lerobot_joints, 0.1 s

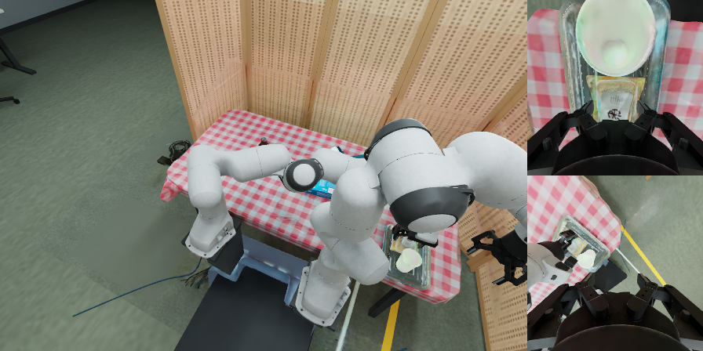R joints -30 -10 -33 -133 -11 109 -60, 167 -636 260, -20 18 -96, -67 -75 0, 85. L joints -49 83 -55 -38 57 105 48, 306 -488 33, 0 0 -100, -11 99 0, 85. Camera -414 -214 1030, 57 32 -76, 48 -88 0
{"right_j1.pos": -29.9, "right_j2.pos": -9.7, "right_j3.pos": -32.7, "right_j4.pos": -132.6, "right_j5.pos": -11.1, "right_j6.pos": 108.8, "right_j7.pos": -59.8, "right_grip.pos": 100, "left_j1.pos": -49.1, "left_j2.pos": 83.1, "left_j3.pos": -54.7, "left_j4.pos": -37.6, "left_j5.pos": 56.7, "left_j6.pos": 104.8, "left_j7.pos": 48.4, "left_grip.pos": 100}

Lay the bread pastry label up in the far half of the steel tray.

{"right_j1.pos": -29.9, "right_j2.pos": -9.7, "right_j3.pos": -32.7, "right_j4.pos": -132.6, "right_j5.pos": -11.1, "right_j6.pos": 108.8, "right_j7.pos": -59.8, "right_grip.pos": 100, "left_j1.pos": -47.2, "left_j2.pos": 79.3, "left_j3.pos": -55.7, "left_j4.pos": -41.2, "left_j5.pos": 56.1, "left_j6.pos": 102.8, "left_j7.pos": 47.4, "left_grip.pos": 100}
